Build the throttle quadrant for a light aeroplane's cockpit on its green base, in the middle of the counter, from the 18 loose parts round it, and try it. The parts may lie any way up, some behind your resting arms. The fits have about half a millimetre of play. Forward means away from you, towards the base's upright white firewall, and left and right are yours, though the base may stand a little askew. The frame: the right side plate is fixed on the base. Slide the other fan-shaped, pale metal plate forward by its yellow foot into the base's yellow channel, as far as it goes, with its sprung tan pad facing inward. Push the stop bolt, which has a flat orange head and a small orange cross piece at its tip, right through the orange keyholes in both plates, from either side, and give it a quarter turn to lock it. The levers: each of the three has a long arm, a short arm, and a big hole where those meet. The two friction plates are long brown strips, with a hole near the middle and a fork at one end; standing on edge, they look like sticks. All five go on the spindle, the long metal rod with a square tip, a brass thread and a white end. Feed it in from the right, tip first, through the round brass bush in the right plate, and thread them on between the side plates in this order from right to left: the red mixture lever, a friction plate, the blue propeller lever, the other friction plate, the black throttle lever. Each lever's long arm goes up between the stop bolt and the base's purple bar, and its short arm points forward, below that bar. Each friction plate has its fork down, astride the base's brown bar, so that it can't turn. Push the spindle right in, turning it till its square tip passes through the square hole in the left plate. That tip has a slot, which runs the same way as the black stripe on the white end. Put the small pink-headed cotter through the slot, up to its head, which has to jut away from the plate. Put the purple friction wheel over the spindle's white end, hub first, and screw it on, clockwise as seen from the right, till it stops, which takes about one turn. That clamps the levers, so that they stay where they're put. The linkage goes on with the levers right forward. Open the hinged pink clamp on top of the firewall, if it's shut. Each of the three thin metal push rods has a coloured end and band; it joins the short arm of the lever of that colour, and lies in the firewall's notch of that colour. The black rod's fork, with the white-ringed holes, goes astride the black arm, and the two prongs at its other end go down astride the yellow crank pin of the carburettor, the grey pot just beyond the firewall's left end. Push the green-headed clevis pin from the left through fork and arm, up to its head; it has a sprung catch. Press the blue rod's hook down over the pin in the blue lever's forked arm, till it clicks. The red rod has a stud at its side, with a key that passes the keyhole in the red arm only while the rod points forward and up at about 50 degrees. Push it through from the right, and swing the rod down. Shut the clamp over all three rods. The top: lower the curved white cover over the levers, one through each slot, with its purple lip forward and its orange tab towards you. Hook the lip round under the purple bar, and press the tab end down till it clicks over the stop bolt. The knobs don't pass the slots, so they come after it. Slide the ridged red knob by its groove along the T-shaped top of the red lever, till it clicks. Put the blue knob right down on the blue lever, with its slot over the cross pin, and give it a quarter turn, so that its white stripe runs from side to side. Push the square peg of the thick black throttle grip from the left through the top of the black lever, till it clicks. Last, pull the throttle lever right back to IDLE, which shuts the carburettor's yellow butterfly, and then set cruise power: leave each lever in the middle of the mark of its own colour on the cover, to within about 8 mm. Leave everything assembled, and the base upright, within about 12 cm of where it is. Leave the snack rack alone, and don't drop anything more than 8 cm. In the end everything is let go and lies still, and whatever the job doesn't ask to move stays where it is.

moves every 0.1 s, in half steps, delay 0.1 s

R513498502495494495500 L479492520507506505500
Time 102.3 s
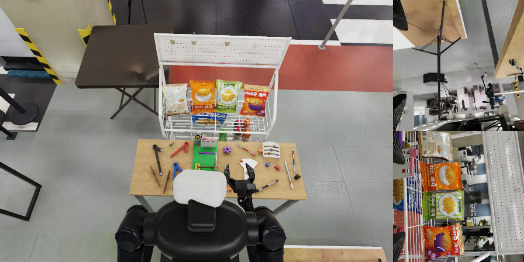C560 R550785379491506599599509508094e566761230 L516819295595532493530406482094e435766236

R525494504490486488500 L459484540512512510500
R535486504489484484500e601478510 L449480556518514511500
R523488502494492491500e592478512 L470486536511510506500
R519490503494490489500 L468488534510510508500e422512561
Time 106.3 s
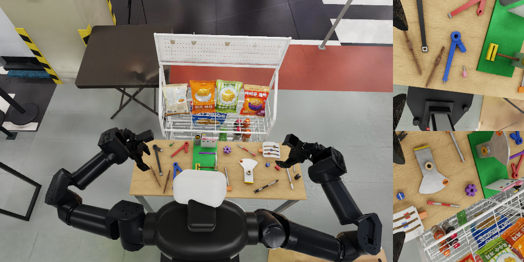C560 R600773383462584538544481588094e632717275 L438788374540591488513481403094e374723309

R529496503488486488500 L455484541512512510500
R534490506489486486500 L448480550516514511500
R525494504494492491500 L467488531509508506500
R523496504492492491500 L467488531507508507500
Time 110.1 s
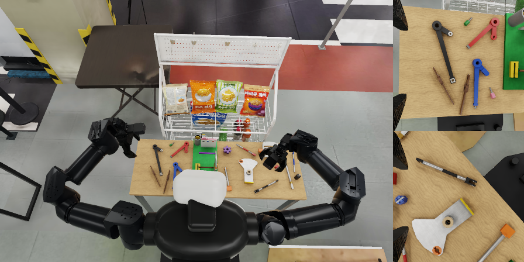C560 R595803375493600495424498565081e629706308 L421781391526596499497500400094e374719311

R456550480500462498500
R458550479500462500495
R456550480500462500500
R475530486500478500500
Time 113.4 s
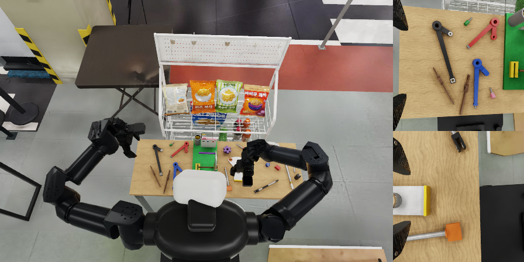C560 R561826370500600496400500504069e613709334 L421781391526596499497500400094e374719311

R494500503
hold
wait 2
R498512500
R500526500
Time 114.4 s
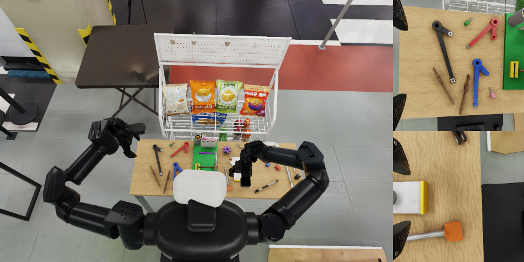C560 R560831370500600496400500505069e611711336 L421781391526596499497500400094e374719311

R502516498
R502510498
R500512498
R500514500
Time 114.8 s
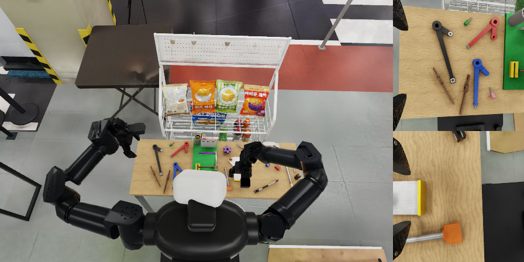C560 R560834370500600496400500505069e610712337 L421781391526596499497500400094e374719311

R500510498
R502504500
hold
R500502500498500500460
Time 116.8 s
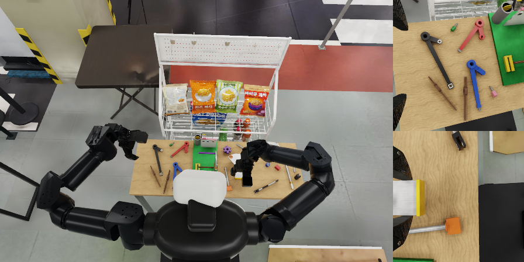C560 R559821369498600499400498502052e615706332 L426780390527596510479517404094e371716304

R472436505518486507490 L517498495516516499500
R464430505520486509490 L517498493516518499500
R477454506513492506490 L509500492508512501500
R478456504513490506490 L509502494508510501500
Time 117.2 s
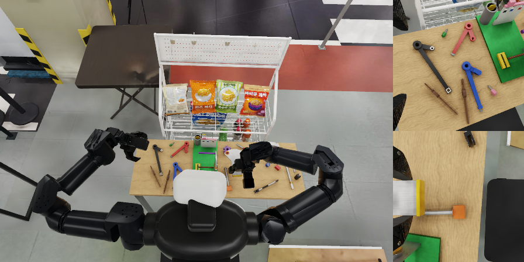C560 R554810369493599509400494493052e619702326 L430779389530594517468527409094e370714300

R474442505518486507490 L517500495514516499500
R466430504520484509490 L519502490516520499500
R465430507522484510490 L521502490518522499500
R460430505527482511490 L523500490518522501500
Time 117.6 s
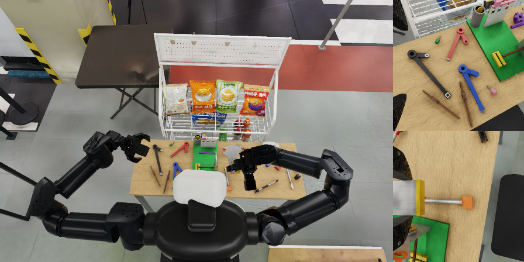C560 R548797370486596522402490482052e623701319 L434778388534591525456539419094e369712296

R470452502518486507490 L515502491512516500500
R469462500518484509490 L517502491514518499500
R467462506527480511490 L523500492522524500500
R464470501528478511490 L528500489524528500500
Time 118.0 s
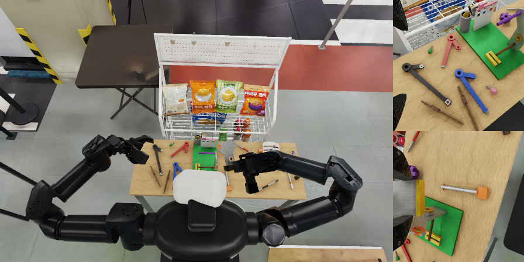C560 R542789371478592533405488470052e626701313 L438777387538587531446548431094e369710293

R463482499528478511490 L526500487522528500500
R465492496527478513490 L526500487522528500500
R466498494525478514490 L526500489522528500500
R467500496525480512490 L526500489522526500495
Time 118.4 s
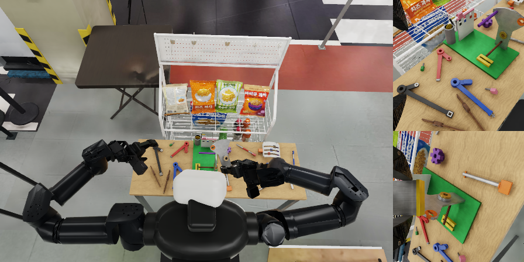C560 R535786372463580547413489452052e629705305 L444776385546581538434559453094e368709290

R466500494525480512490 L524500489524526500495
R466500494525478514490 L526500487524528500494
R468502494525480514490 L526502489522528500495
R470502493525480512490 L526500489522528500495
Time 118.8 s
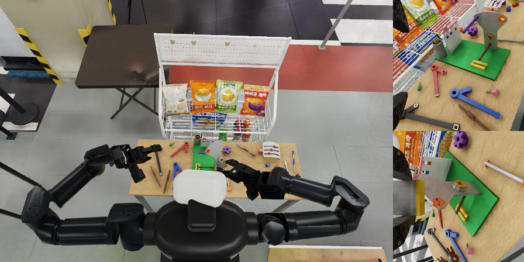C560 R528785372447563557424494435052e631710298 L451775383556572542427566483089e368708289

R468502492525480512490 L526500489524528500500
R471502497525480512490 L526500489524526500500
R471506497525480512490 L528500489522526500500
R467506500527480511490 L528500489522528500500
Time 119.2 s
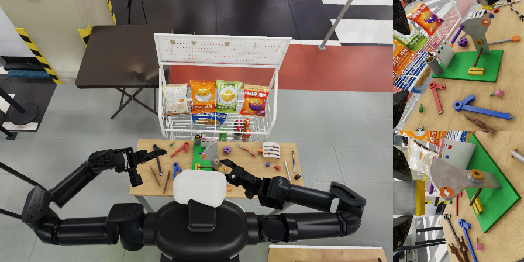C560 R521784371434548558434502425052e631713297 L456774382564564543427568507086e368708289

R465508496525480512490 L528500489524528498500
R463506497524480510490 L526500489524528500494
R464506501526480509490 L528500489522528500494
R462504501527478511490 L530498488522528500493
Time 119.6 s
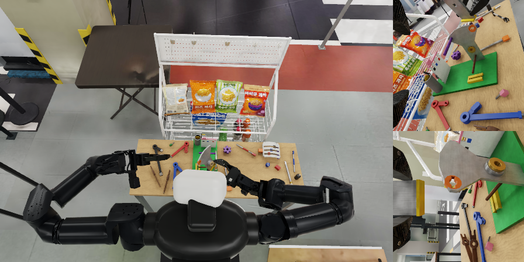C560 R512783371421528554448514416052e627716309 L462772379574555539433564538082e368709290

R462506503527480511490 L529498491524528500500
R460504505528480511490 L529498491524528498500
R458504504528480511490 L528500489524528498500
R479502506515490505490 L528500489524526500500
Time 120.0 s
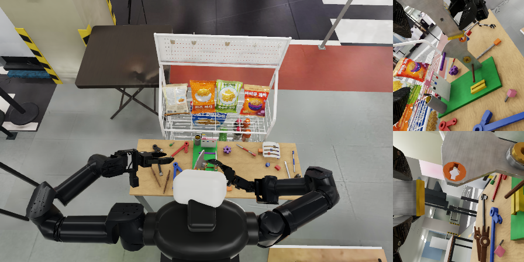C560 R504784370412513546459526413052e622721320 L467771378581548533442556559078e369711292

R495502507 L528500489524526500500
R501498504 L530498488524528498494
R498498502 L528498489524528500494
R498496502 L529498491524528500494
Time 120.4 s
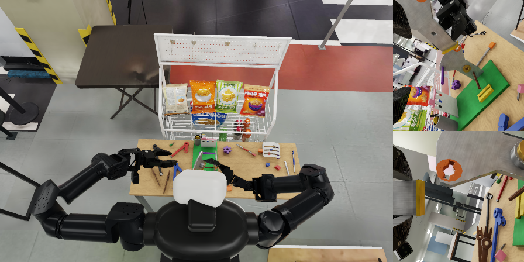C560 R502784371411510544460529413052e619723324 L473771375587542524457544579076e369714295

R498496502 L529498491524528498500
R498496502 L529500491524526498500
R498496502 L529500491524526500500
R498496502 L528498489524528500500
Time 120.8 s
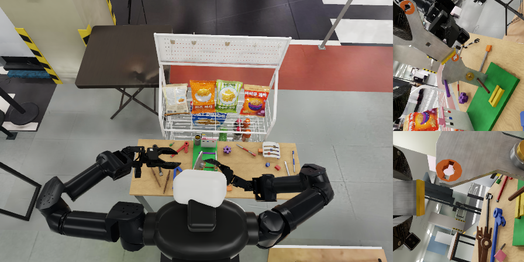C560 R502784371411510544460529413052e619723324 L479770373592538513475528593072e371718300

L527498491524528500500e512536520
L527498491524526498500e514538522
L529496493524526498500
L527498491524528500500
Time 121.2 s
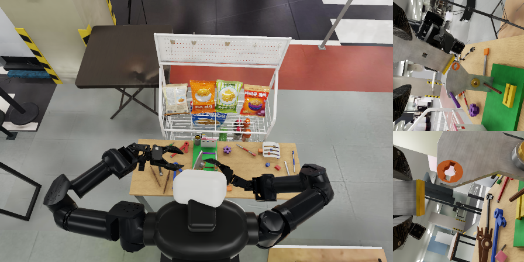C560 R502784371411510544460529413052e619723324 L485769371593536501495510599072e373725304

L527492493526528497500
L528494495526526497500
L529496493524526500500
L527496493522526500500
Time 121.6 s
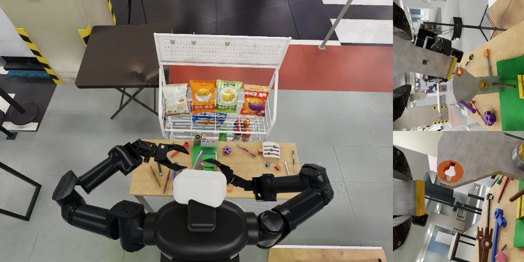C560 R502784371411510544460529413052e619723324 L490768369592536488516492598072e377730310

L522496496520522498500
L518498497516516499500
L510500498508508499500
L509498496508508499500
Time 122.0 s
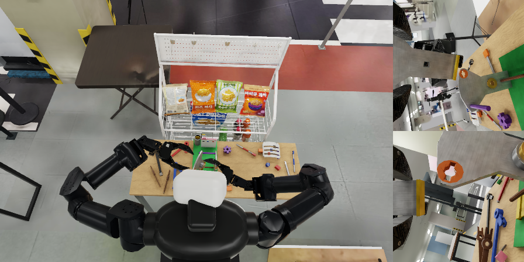C560 R502784371411510544461529413052e619723324 L494768368590538480529479593072e380733315

L511500496510512500500
L515498495512514500500
L514498497512514500500
L509500496508508499500
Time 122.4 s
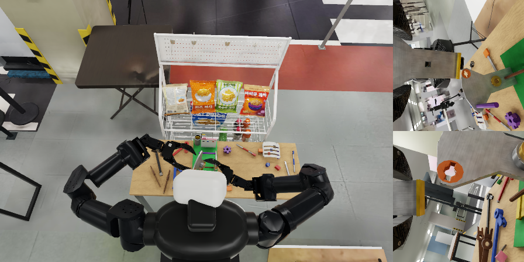C560 R502784371411510544461529413052e619723324 L496768367589539475537472589072e382735318

L504500499
hold
hold
hold
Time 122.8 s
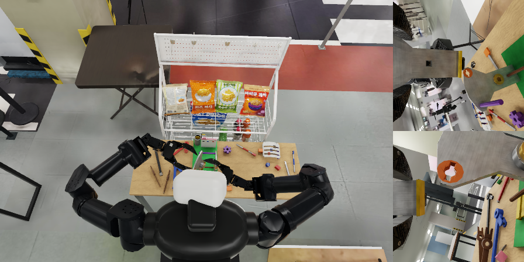C560 R502784371411510544461529413052e619723324 L497767366588539474539470587072e383736319

L511506496
L519510494
L523510492
L513506495500502500500
L511504496
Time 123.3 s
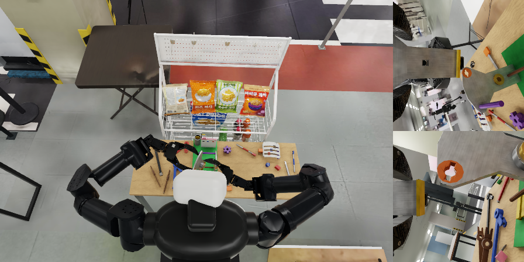C560 R502784371411510544461529413052e619723324 L500769366588539474539470587072e384737320

L511504496
L513506495
L513504495
L513504494
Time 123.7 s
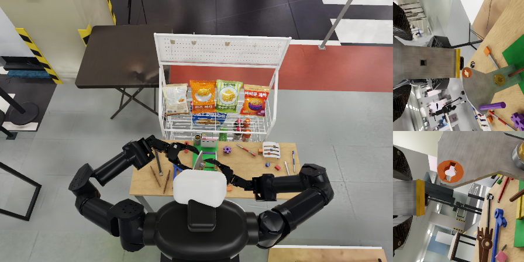C560 R502784371411510544461529413052e619723324 L502770365588539474539470587072e385738320

L513504494
L508504497
L504502497
L502500498500502500460
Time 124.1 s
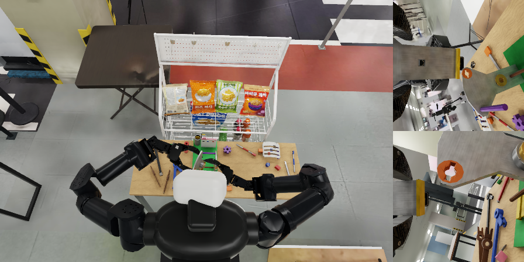C560 R502784371411510544461529413052e619723324 L504770365588539474539470587072e386738321

L502500498500502500460
L502500500500500500460
L502498500500500500460
L502498498500500500460
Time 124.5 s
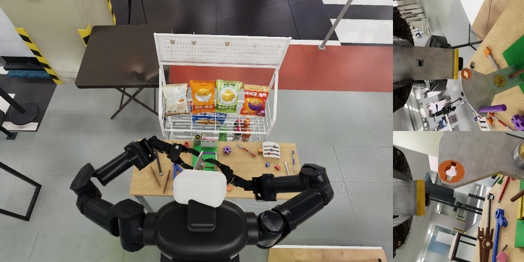C560 R502784371411510544461529413052e619723324 L503771365588540474540470587052e386738321

L502498498500500500460
L502498500
L504498499
L502498500
L502496500
L502496498
L502496500
L502496500
L502496500
L502496500
L502496500
L502496500
L502498500
L502498498
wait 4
R500500500500500500514
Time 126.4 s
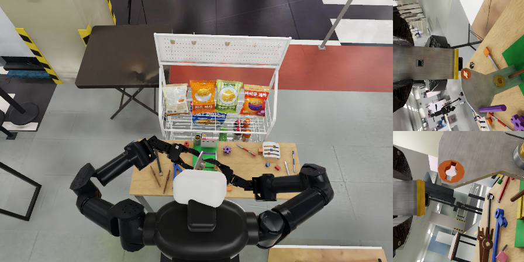C560 R502784371411510544461529413052e619723324 L503771365588540474540470587052e386738321

R500500500500500500512
R500500500500500500510
R500498500500500500505
hold
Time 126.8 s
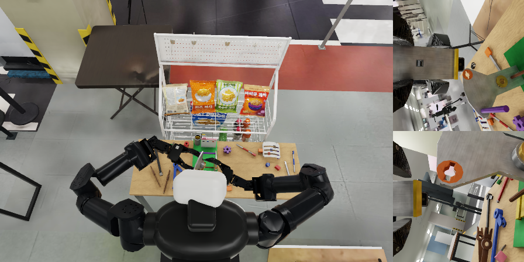C560 R502784371411510544461529413062e619723324 L504770364588539473540470587052e386738321

hold
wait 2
R514498489
R528496485
R530498484
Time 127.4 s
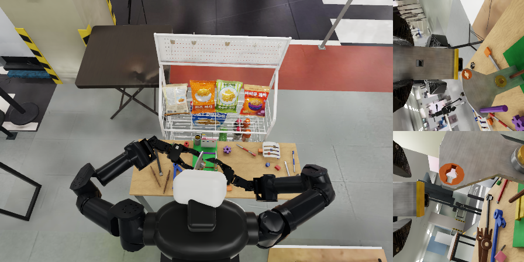C560 R504784370411510544460529413063e620723322 L504771364588540473540470587052e386738321

R514496489
R510498490
R512496490
R515498491
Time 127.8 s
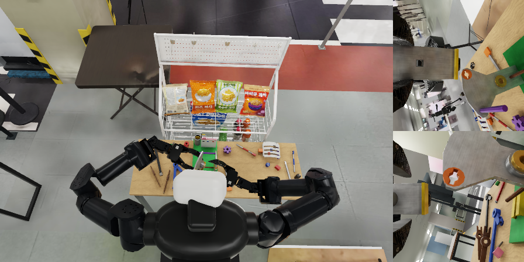C560 R508783368411510544460529413063e622722318 L504771364588540474540470587052e386738321

R513496492
R513498492
R511498492
R511498492
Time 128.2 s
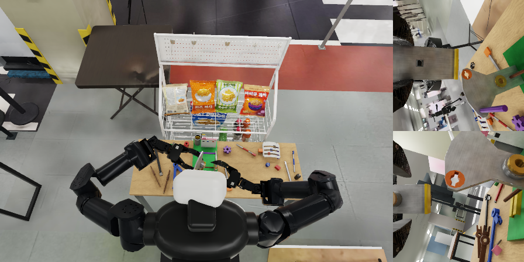C560 R511783367411510544460529413063e624721315 L504771364588540473540470587052e386738321

R505498495
hold
R497498496
hold
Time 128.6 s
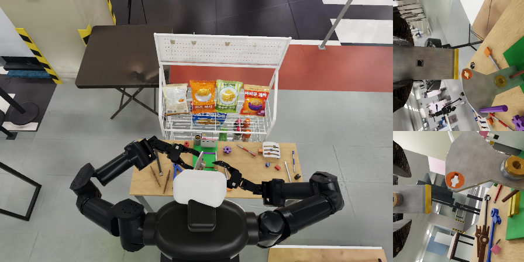C560 R512783366411510544460529413063e625721314 L504771364588540473540470587052e386738321

hold
R508500499491502506500 L498530502494492503490
R516502497481504510500 L497560505489482506490
R520508498481506508500 L494568499485482509490
R518508499479506510500 L495564497485484509490
R516506501476508511500 L496566499487482508490
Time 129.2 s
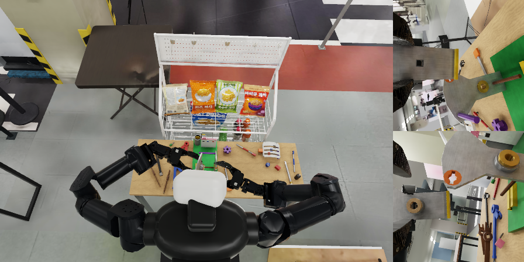C560 R515783366412510546456516412063e625721313 L503781366589542481530478593052e385740318

R514508501479508508500 L495564497487484508490
R510504500479506510500 L495564497487484508490
R512504500476506513500 L496568501487480508490
R512504498479506510500 L495564497487484508490
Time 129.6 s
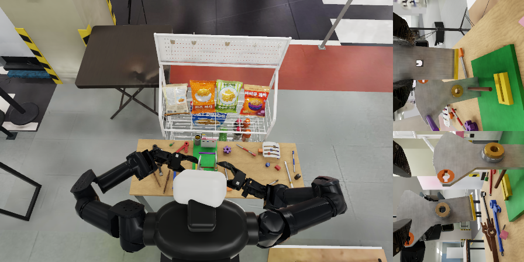C560 R519785367414512549450495414063e626721310 L503796367588546491516489598052e385743316

R512504500479506510500 L495564495485484507490
R513504502476508511500 L496568501485480507490
R510502500479508510500 L495566497487482508490
R510504500476508513500 L499532494492492503490
